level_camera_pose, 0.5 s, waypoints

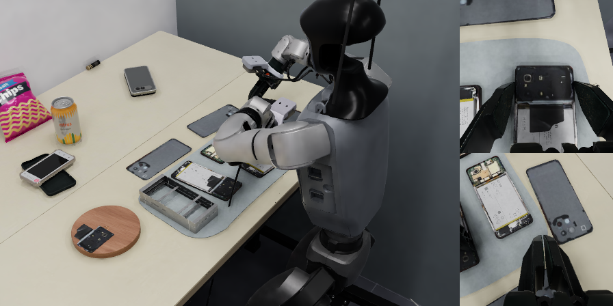R 59 845 1334, -58 77 -26, -40 1 92, 2. L 136 890 1204, 42 79 45, 74 -1 -67, 69. Camera 910, 0 61 79, 100 0 0
R515711583442577474460501592002 L534723551542579545574499433069

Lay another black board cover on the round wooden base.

R515711583442577474460501592001 L534723551542579545574499433059
